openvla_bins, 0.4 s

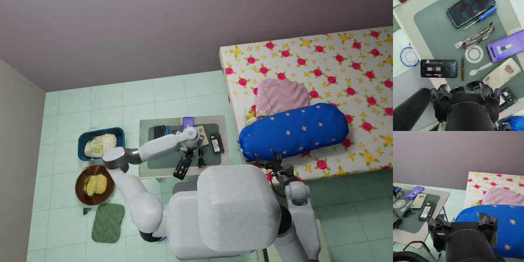R 365 115 1160, -25 -51 82, 94 -32 9, 88. L -22 129 1282, 1 34 94, 40 -86 30, 87. Camera 1352, -2 -34 -94

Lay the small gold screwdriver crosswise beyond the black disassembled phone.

done
